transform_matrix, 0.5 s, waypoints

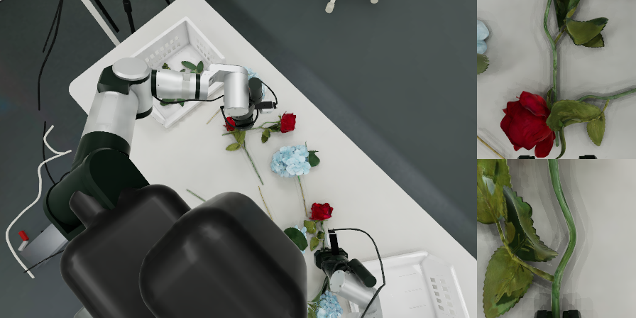R 277 -322 19, 19 23 -95, 78 -63 0, 4. L 384 233 156, 8 -7 -99, -56 -83 1, 24. Camera 153 20 1056, 13 13 -98, 72 -69 0
right matrix: 0.598 0.778 0.190 0.277 0.742 -0.628 0.235 -0.322 0.302 0.001 -0.953 0.019; gripper: 0.004
left matrix: 0.827 -0.556 0.084 0.384 -0.552 -0.831 -0.069 0.233 0.108 0.011 -0.994 0.156; gripper: 0.024

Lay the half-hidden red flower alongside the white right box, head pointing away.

right matrix: 0.597 0.779 0.191 0.278 0.743 -0.627 0.236 -0.321 0.304 0.001 -0.953 0.031; gripper: 0.000
left matrix: 0.828 -0.553 0.086 0.384 -0.549 -0.833 -0.068 0.234 0.110 0.009 -0.994 0.157
